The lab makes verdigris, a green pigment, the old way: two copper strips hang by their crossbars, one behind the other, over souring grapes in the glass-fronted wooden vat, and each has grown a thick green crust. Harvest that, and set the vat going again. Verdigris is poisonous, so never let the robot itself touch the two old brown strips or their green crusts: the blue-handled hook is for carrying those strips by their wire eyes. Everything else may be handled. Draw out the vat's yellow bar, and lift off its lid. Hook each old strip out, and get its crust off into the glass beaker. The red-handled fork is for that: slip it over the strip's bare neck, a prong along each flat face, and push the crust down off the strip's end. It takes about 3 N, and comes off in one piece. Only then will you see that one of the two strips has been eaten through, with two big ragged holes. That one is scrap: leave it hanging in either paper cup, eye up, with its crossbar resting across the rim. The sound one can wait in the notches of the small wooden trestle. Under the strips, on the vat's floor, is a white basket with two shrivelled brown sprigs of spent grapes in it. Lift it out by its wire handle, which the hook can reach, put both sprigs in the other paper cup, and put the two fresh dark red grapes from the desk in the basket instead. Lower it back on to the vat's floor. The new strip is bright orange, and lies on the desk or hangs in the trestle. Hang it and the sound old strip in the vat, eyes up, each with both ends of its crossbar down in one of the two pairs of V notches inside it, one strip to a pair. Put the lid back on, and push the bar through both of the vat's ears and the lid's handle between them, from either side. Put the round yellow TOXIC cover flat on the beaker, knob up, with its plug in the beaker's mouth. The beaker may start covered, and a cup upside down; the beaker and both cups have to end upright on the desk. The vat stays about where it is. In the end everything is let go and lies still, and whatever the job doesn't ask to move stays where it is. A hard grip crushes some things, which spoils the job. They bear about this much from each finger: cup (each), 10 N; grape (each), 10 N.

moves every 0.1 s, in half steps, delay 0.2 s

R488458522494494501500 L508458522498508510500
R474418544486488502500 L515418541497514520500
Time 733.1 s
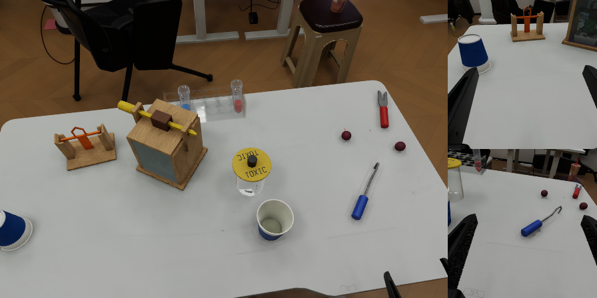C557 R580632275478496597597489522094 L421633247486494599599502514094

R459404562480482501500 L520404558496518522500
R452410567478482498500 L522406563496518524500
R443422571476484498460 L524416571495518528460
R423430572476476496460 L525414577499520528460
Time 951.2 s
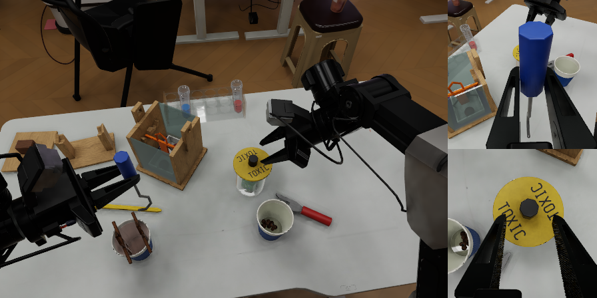C557 R519634330429570501501500600041 L466600299581515557558498418020

L496510485502506500490
L496508487502504500490
L498508487502504500490
L497504493
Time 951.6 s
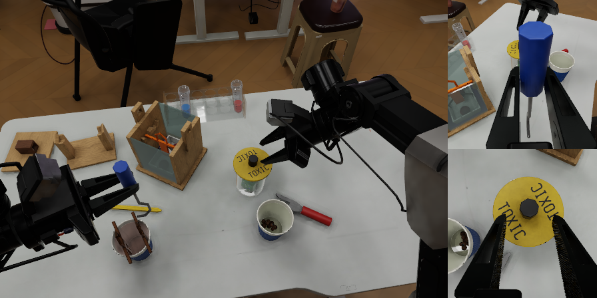C557 R519634330429570501501500600041 L466603296583515553554498416020

L497502495
hold
hold
hold
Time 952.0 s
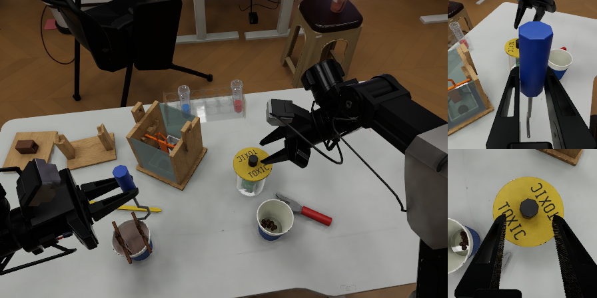C557 R519634330429570501501500600041 L466603295584515553554499416020

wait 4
L500530502502502498490
L502560502504502499490
L500554500
L500548500
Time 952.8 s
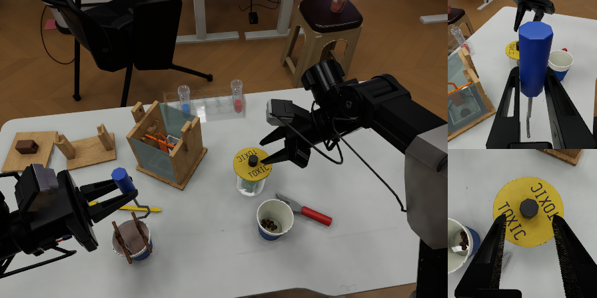C557 R519634330429570501501500600041 L465606295584511553553503415020

L500540502
L500528502
L500518500
L500506500
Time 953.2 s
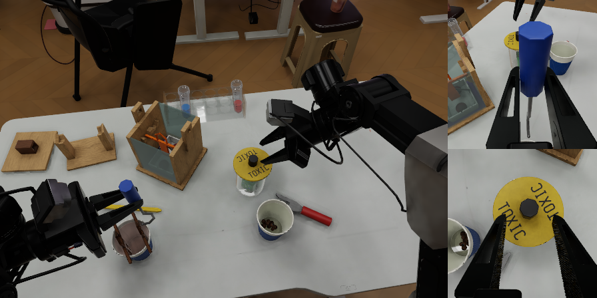C557 R519634330429570501501500600041 L465615295584513552553500415020

L502500502
L480500488
L460502475
L469500482
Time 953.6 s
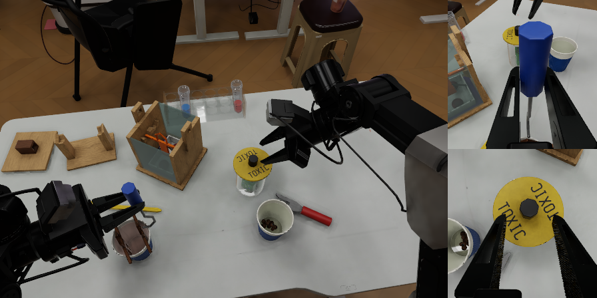C557 R519634330429570501501500600041 L463615294585513552552501415020

L487500496
L500490500
L502480500
L504466501
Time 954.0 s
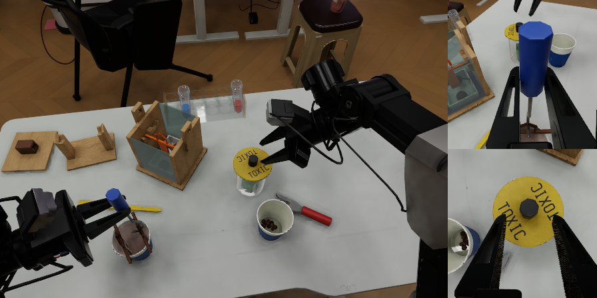C557 R519634330429570501501500600041 L460615292584513553553500415020

L504460503
L502436502
L502412500
L499392504506496499490
